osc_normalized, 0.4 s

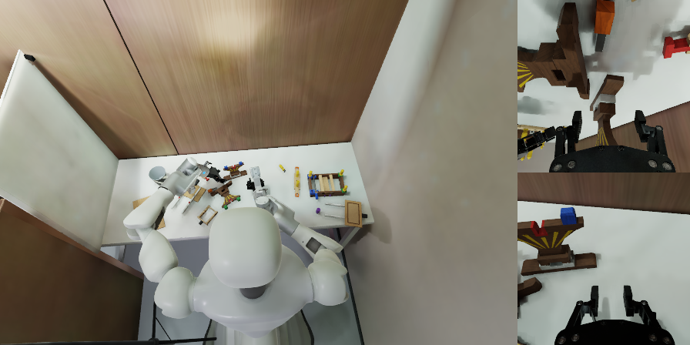R 577 -25 64, 86 13 -50, 15 -99 0, 30. L 609 145 75, 28 -46 -84, 86 51 1, 63. Camera -136 -29 1298, 52 -2 -85, -7 -100 -3

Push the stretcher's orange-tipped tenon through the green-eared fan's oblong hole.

[-0.103, -0.283, 0.001, -0.006, 0.004, -0.098, 0.13, -0.050, -0.012, 0.030, 0.006, 0.011, 0.238, -0.82]
